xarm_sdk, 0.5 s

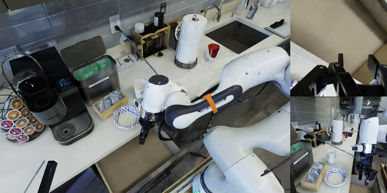R 318 151 258, -8 26 -96, -68 70 24, 45. Camera 5 335 1021, 54 -34 -77, -53 -85 0
arm.set_servo_cartesian([318.3, 150.7, 257.5, 166.1, 7.0, -137.5])
arm.set_gripper_position(431)

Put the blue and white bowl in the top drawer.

arm.set_servo_cartesian([388.4, 102.7, 287.4, 150.7, 7.5, -160.4])
arm.set_gripper_position(428)
